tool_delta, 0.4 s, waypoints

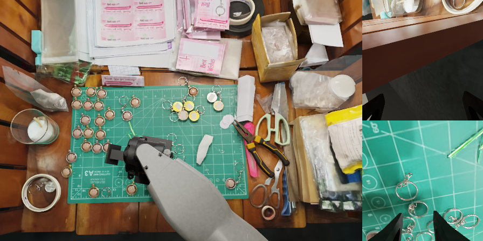R -49 718 48, 1 100 2, 17 -2 99, 34. L -463 599 -89, 1 62 79, 0 79 -62, 89. Camera 744, 2 98 21, 100 -2 0

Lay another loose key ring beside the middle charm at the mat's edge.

R500499505500500500499
